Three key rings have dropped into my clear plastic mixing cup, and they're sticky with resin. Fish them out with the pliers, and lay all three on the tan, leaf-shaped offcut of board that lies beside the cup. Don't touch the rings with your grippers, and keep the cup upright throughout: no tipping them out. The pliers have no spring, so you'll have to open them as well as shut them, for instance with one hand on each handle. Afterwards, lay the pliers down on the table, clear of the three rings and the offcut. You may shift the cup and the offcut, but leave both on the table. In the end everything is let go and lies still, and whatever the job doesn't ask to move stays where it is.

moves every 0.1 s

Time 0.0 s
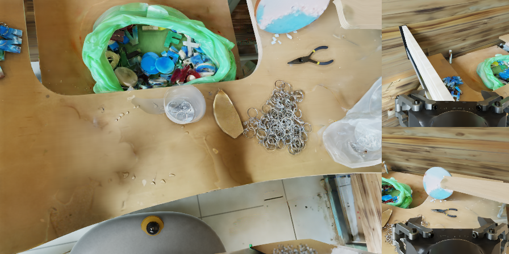C568 R654616309460560570587501548103e666586169 L431615283521559578596502472104e452585143

R500501502e503498503
R499506509500496500500e511493510
R496513518500492501500e523486521
R496522526498490501500e531479533
R495532531497489500500e536474543
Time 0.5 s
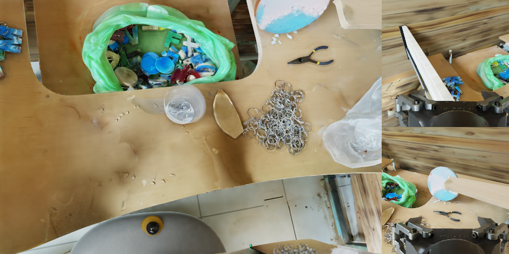C568 R651621317452559564581502559103e675580180 L431615283521559578596502472104e452585143

R493540534497487500500e537471554
R492549534496486500500e534470563
R493556533496486498500e530471572
R493561529496487497500e522473577
R493563525495487496500e514477579
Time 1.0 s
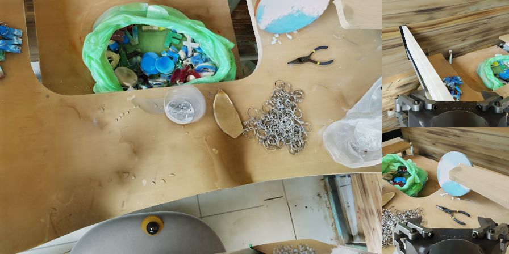C568 R643646334438563547562503578103e689566214 L431615283521559578596502472104e452585143

R495562521496487495500e506482579
R496556518497488494500e499487574
R497551513497489493500e494492564
R497541511499491495500e491496554
R500528510500493496500e491497540
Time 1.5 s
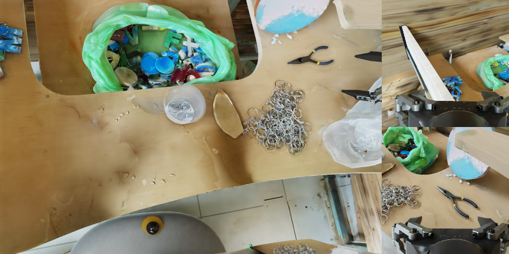C568 R639669342435569532545501589103e688561246 L431615283521559578596502472104e452585143

R502517506500496497500e494499523
R502508502e497499509
R503503499
hold
hold
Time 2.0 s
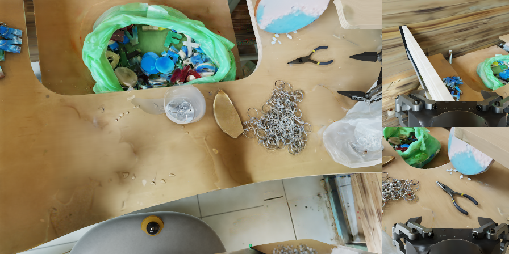C568 R639673343436571530543500590103e686561252 L431615283521559578596502472104e452585143

hold
hold
R500501506500498500460
R497503510500496500460
R496505512500495499460
R497505511500495499460
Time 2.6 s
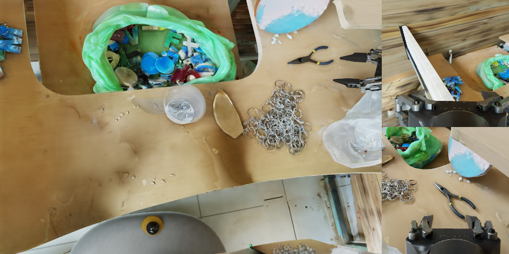C568 R638673346435571527538500593057e684561258 L431615283521559578596502472104e452585143

R497504512500495500471
R497505512500496500484
R498506512499496499500
R497505511499495500500
R496506508500497500500
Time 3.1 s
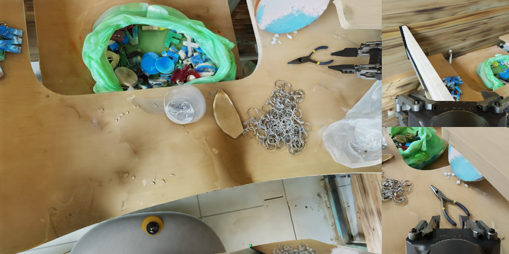C568 R635675352432570522530500595035e679563268 L431615283521559578596502472104e452585143

R499510503
R498509500
R498507500
R499504497500499500495
R499502494500498500495
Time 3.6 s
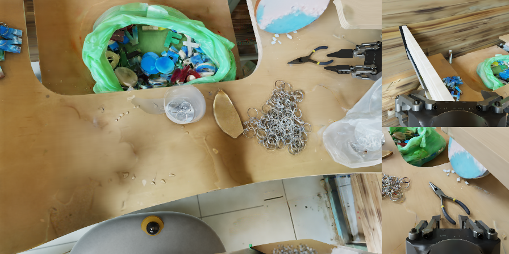C568 R635678352433571521530500596033e678564270 L431615283521559578596502472104e452585143

R498502490500496500491
R497501486500494500494e499496503
R497501487499494500491e498496503
R496500489499495500494
R496500492500496500500
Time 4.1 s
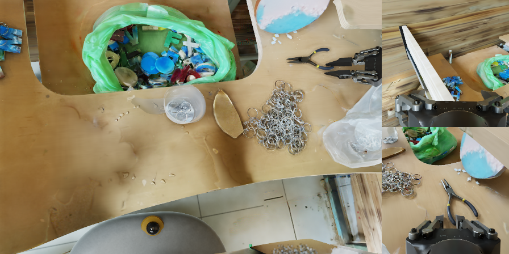C568 R634678347431571516522500598022e678563270 L431615283521559578596502472104e452585143

R497500494
R497501494500498500495
R497501493500497500495
R497501493
R497500494499497500500
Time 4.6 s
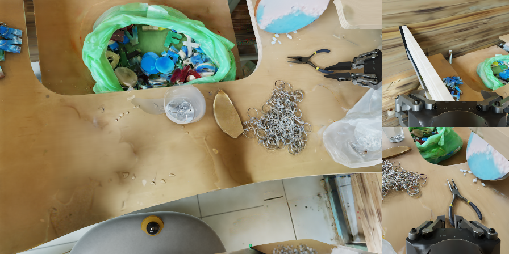C568 R633678345431571513518499598017e678563270 L431615283521559578596502472104e452585143

R497500495
R498500498
hold
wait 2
R500501500500496500500
R502501502500492500500
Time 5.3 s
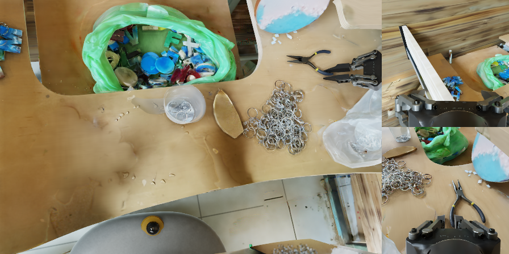C568 R633678343430571509512500599017e677563271 L431615283521559578596502472104e452585143

R503502504500495500495
R504502504500499500495
R502502500500500500485
R501501500500500499487
R500501500500500500494
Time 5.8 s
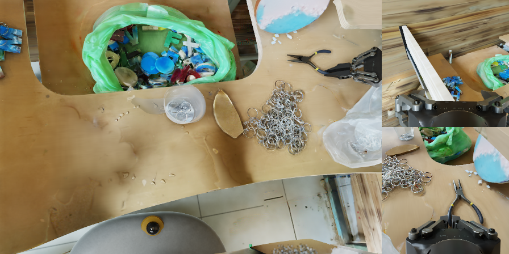C568 R633679345430571507509500600008e675565274 L431615283521559578596502472104e452585143

R500501500500500500494
R501501500500500500494
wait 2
R500499500
R500498500
R500493498500501500494
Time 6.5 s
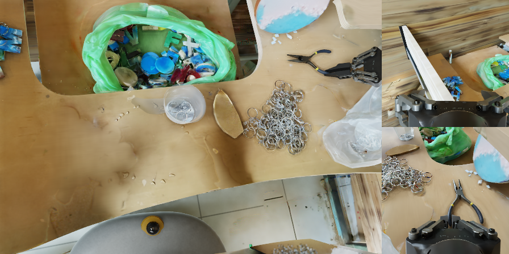C568 R633679345430571507509500600007e675565274 L431615283521559578596502472104e452585143

R499489496500502500494
R496487494500505501494
R493487493501506501494
R494491494501504501494
R494494498
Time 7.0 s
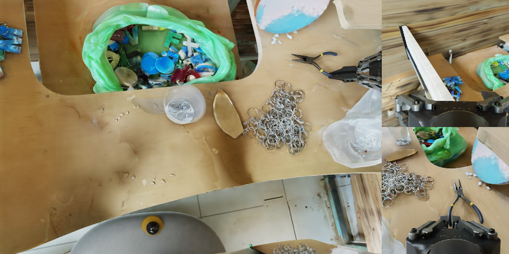C568 R633675341431571512517500599007e680561266 L431615283521559578596502472104e452585143

R496497501
R498498501
R498498501
R499498501
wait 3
R495496499503498500494 L506501502501505505495
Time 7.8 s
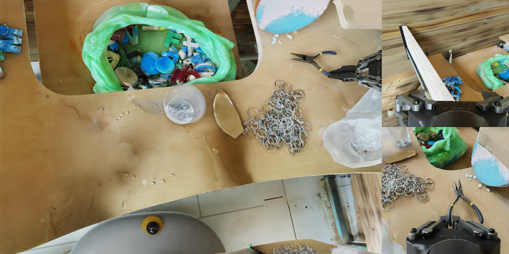C568 R632674342430571512517500599007e680560266 L431615283521559578596502472104e452585143

R490494497507497500494 L511501505503510510495
R491495497506498501494 L511501504502507507500e495481498
R490495495505497501494 L511501503501507507494e495479498
R489494495508496500494 L512502503502510510495
R490495496505498501494 L510501503502508507500
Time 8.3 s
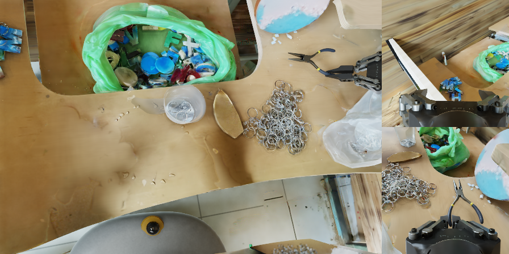C568 R628671340430569517512487598007e683559260 L436616286523560577589519458096e450578143

R489495495505498501494 L510502503502507507494
R488494496508497501494 L513502505502510510494
R490494496505497501494 L511501503501508506500e495493502
R490494496505497501494 L511501503502508506494
R489493497508497500494 L511501504503510510495
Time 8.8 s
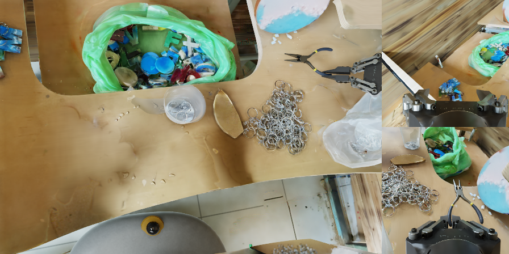C568 R624669339428566522508477597007e685559255 L441616288526560576578533447088e448577144

R491495496506498501494 L510501503502507507500
R489494496506497501494 L511501503501507507494
R489493496508496500494 L512502504502510510495
R491494496505498501494e503505489 L511500504502508507500
R490494497505498501494 L510501503502507507494
